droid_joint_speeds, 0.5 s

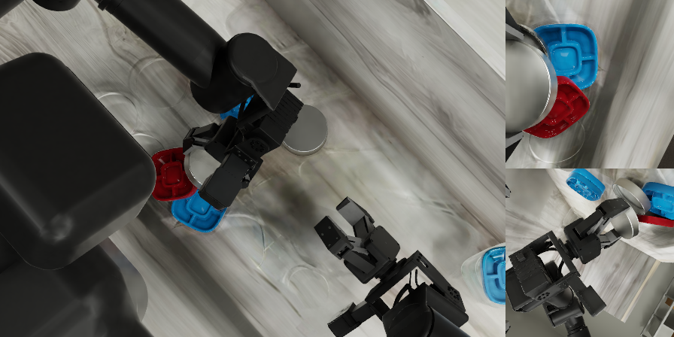R joints -20 -64 57 -92 95 -23 -64, 301 -167 197, -1 100 -1, -50 0 87, 107. L joints -56 16 -102 -85 -10 0 -86, 225 15 59, -46 21 -86, -20 93 32, 86. Camera 145 -180 1201, 11 12 -99, 74 -68 0

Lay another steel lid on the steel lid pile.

[0.00, 0.00, 0.00, 0.00, 0.00, 0.00, 0.00, 0.00, -0.07, 0.02, 0.04, -0.08, -0.05, 0.03, 0.02, 0.29]
